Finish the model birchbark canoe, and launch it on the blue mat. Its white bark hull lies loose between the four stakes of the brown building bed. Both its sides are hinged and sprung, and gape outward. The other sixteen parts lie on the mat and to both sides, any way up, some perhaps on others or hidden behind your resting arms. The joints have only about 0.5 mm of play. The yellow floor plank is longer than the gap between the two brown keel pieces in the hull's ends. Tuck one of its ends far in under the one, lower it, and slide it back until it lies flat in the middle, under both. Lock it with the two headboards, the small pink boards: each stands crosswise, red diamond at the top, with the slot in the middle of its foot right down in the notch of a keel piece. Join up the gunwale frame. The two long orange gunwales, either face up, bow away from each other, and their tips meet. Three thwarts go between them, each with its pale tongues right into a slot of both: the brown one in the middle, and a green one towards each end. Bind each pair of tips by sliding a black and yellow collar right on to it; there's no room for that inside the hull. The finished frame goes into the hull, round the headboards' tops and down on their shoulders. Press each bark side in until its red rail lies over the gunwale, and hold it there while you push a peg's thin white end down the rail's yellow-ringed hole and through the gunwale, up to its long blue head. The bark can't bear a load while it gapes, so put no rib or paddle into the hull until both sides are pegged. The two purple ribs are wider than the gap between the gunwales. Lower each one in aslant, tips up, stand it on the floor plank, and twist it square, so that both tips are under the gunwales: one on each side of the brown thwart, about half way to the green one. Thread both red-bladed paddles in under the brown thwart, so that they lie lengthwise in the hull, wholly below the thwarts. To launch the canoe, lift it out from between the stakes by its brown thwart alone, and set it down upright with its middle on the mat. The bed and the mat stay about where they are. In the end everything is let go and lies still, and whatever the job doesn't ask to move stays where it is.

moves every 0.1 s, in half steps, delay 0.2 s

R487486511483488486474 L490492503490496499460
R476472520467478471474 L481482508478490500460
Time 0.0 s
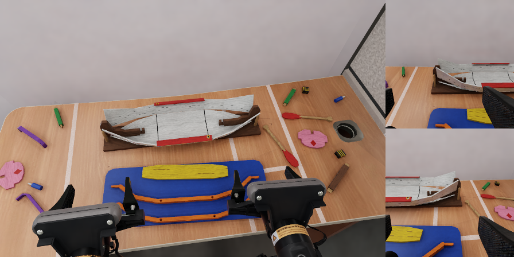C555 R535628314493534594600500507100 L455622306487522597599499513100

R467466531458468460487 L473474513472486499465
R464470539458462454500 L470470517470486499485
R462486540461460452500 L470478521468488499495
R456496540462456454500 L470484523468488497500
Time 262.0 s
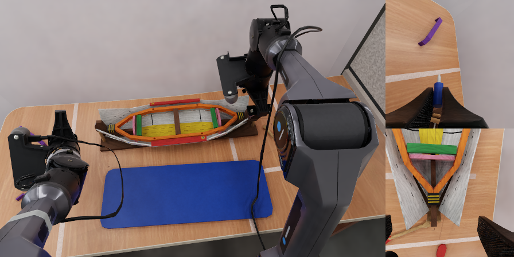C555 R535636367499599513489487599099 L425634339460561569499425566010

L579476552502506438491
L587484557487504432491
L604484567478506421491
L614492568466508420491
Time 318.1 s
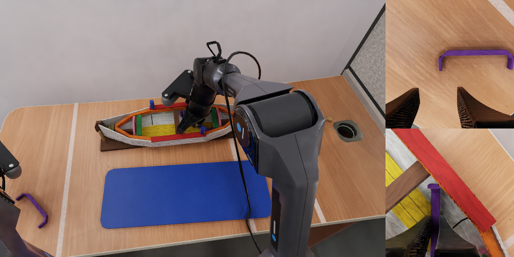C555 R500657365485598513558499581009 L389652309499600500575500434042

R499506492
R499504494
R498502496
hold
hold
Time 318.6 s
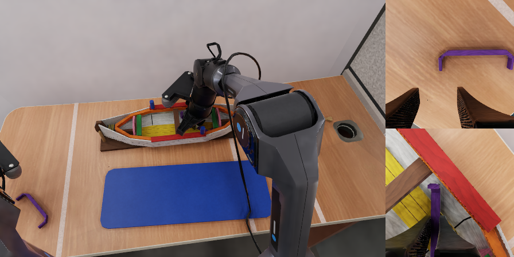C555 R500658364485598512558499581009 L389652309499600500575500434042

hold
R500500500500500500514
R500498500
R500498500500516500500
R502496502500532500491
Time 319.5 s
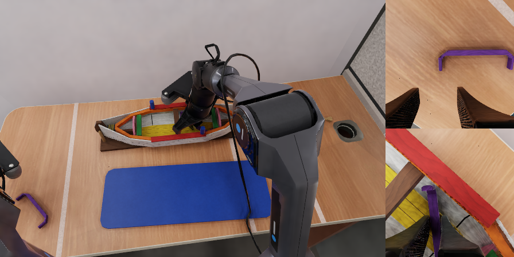C555 R500658364486598514571501571013 L389652309499600500575500434042

R506496501500548500500
R508496501500548500500
R508498501500548500500
R508496499500548498500
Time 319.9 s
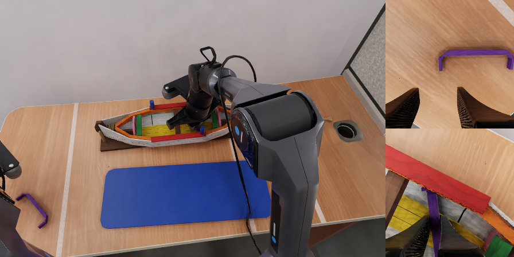C555 R500658364489598516585501553013 L389652309499600500575500434042

R510498499500548498500
R510498499500548498500
R510498499498548498500
R512498499498548498500
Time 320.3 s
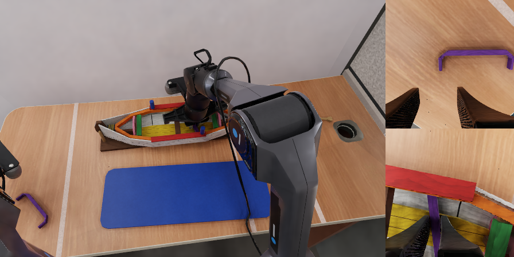C555 R500658364494598519597501525013 L389652309499600500575500434042

R510498497498534498500
R510498499498518498500
R508496499500506496500
R508498499
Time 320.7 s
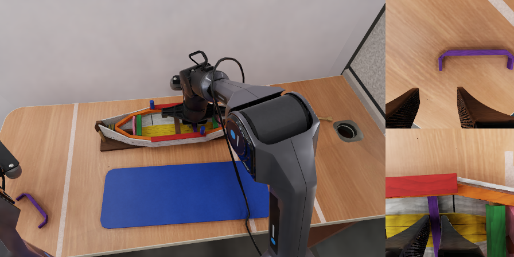C555 R500658364498598520600501503013 L389652309499600500575500434042

R508498499
R508498499
R506498499
R504498498
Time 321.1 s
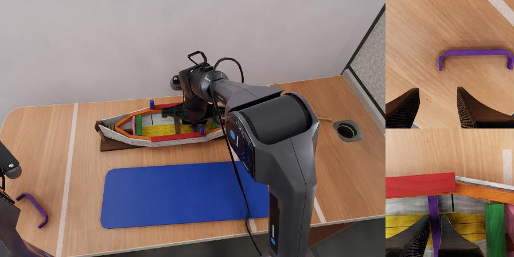C555 R501658364499598520600501502013 L389652309499600500575500434042

R504498500
hold
hold
R502498500500500500509
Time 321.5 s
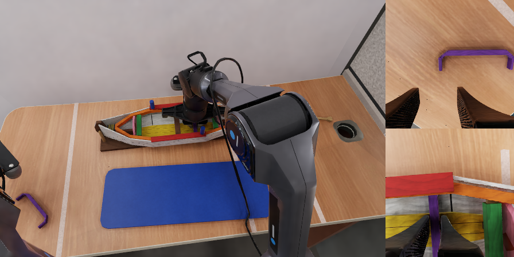C555 R501658364500598520600500501013 L389652309499600500575500434042

R502498500500500500509
R500498502500500502505
hold
hold
R496498500
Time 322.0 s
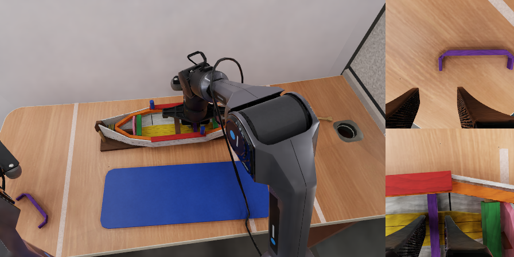C555 R501658364501598520600499502021 L389652309499600500575500434042

R496474500 L515490487
R496450498 L531482473
R497420494501496506500 L568484441
R495402489503490510500 L595492417500500500500
R481394468505472527513 L590508421
R469390451508456539513 L571520437
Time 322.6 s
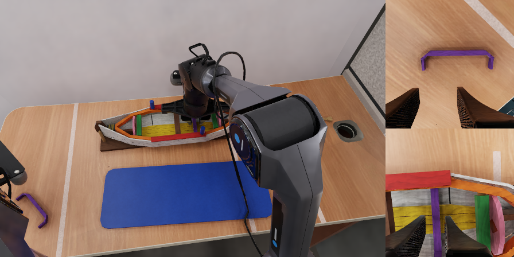C555 R501650363499598519600500503021 L396650302500600500575500434042

R462394436509444547506 L535514467
R459400428507440551500 L511506489
R457404425507438551500
R457406425507438551500 L496496502
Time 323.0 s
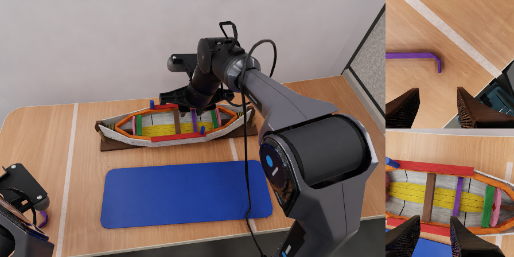C555 R497632355474595519594521526034 L408653292501600499575499434042

R469436449507458535500 L498496500
R483468472504478519500 L500496500
R495492491501494508500
hold
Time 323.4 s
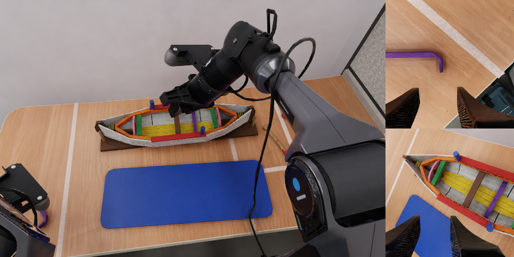C555 R491618345447584510575541552034 L408653293499600500575500434042

hold
hold
hold
hold
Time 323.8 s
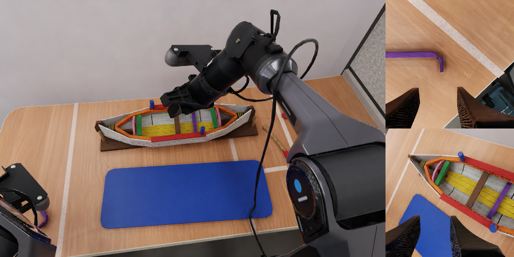C555 R491618345445583510573542553034 L408652293499600500575501434042

L513516513500500498480
L526532525500500498480
L524544524500500498491
L518548520
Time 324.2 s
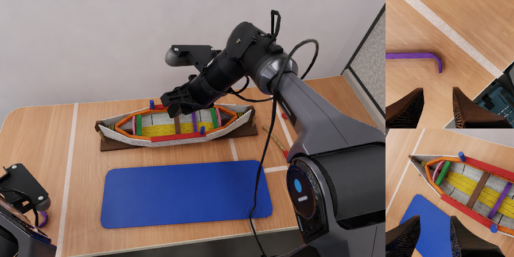C555 R491618345444583510573543553034 L409653293500600500575500434027

L509542513
L505534509
L504524504
L504518502
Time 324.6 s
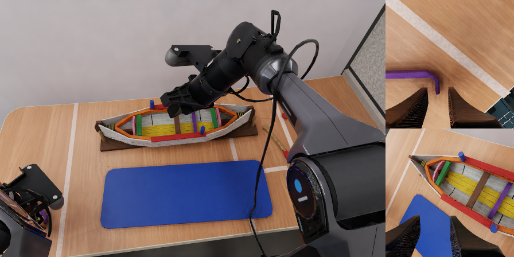C555 R491618345444583510573543553034 L412659295500600500575500434023

L504512502
L504508502
L504508502
L504506500
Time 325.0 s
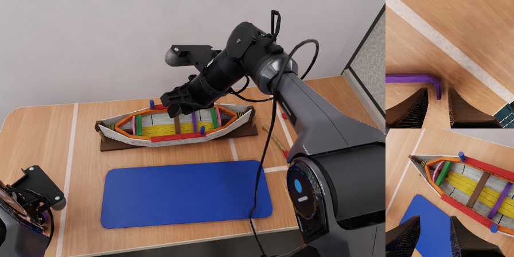C555 R491618345444583510573543553034 L411661296499600501575501434023

L504506500
L504504500
L502504502
hold
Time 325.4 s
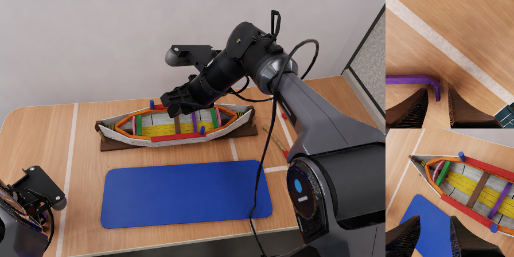C555 R491618345444583510573543553034 L412662296500600500575501434023

L500500500500500500478
L500498500500500502478
L500500500500500502492
hold
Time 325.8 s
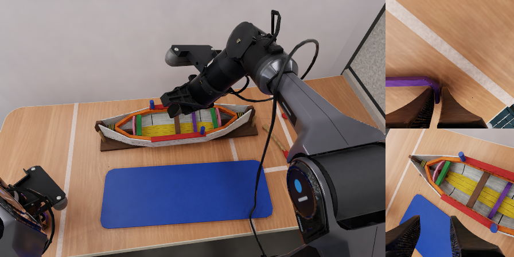C555 R491618345444583510573543553034 L412662296500600500575500434006

hold
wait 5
L502484500
L504472500500498498498
L515462514505482494498
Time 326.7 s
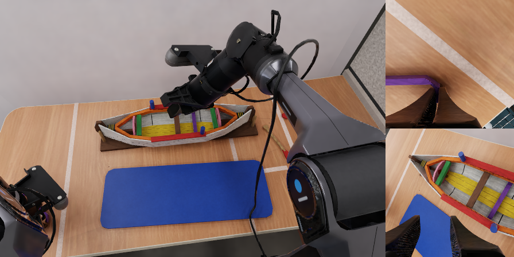C555 R491618345444583510573543553034 L412662296500600500575500434003

L529458527509466489498
L548454547516442482498
L562450563521426474498
L569448569521418468498
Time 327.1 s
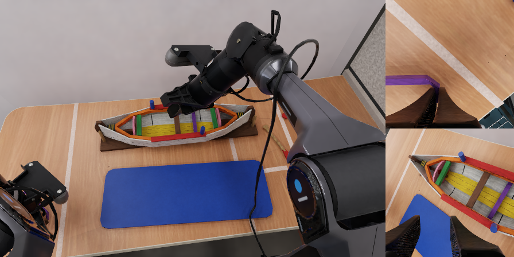C555 R491618345444583510573543553034 L415658298502600502582499442003

L573446572520416464498
L575446572516416461498
L575446574514416457498
L575444574511418455498
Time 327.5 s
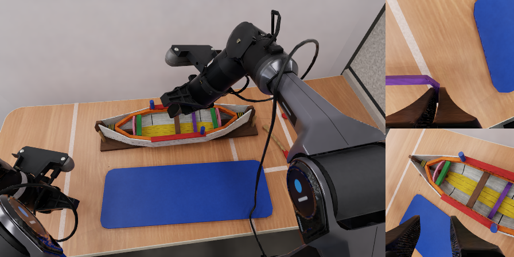C555 R491618345444583510573543553034 L426651307513598514598489483004

L575444574509420453498
L575444574505422448498
L575442576501424446498
L575442576498428441498
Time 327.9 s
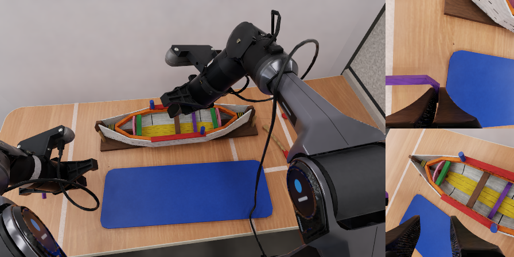C555 R491618345444583510573543553034 L436646316524594525593470522004

L577440576496430439498
L577442574492432437498
L577442574490434435498
L577442574487438430498
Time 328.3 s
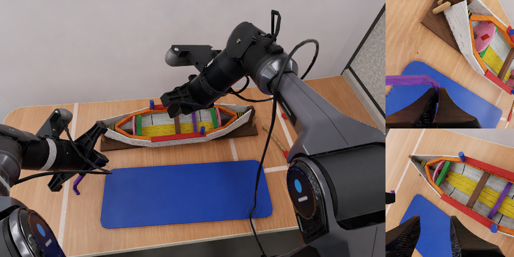C555 R491618345444583510573543553034 L450638328539585537558447561004

L577444574483442428498
L575444574479448426498
L575442572477452425498
L575440572474456423498
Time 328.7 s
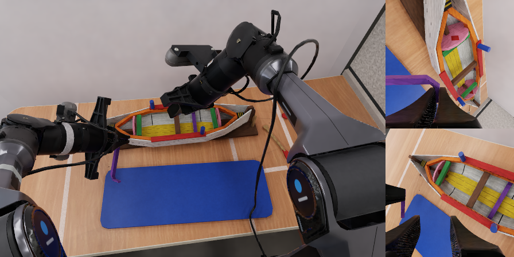C555 R491618345444583510573543553034 L462632338552572545512441580004

L577440572472458421498
L575440570470464419498
L575440570468468418498
L551452549480480444498
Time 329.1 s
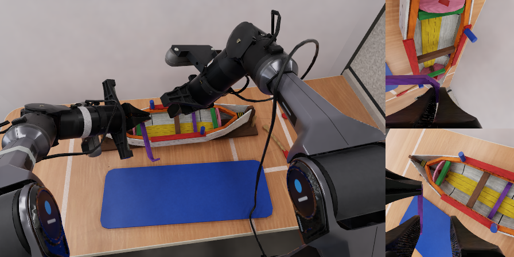C555 R491618345444583510573543553034 L475625349565557550469460586004

L527464529493490469498
L509474515501498486498
L505480511505500492498
L503480508505502494498
